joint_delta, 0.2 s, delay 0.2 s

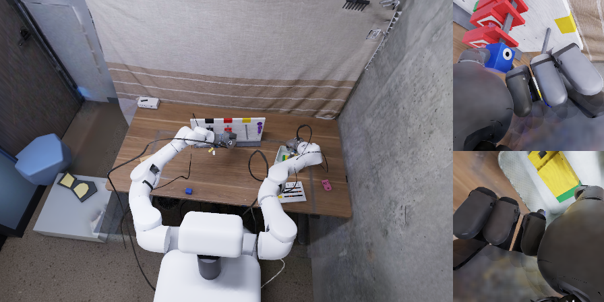R joints 13 13 87 -60 152 67 -4, 659 -402 82, -5 0 -100, -99 10 5, 52, tips -27 -133 239, -24 -191 239, -4 -138 138, 19 -142 130, 32 -145 124. L joints -3 32 58 -87 103 -51 7, 646 -18 190, 71 7 -70, 11 -99 1, 23, tips -47 151 227, -46 182 229, -18 138 131, 4 142 127, 23 144 123. Camera -184 -41 1394, 54 2 -84, 7 -100 2

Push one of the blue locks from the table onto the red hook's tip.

R500500500500500500500503i500500500 L483485511540518506528477r500500500l500500500
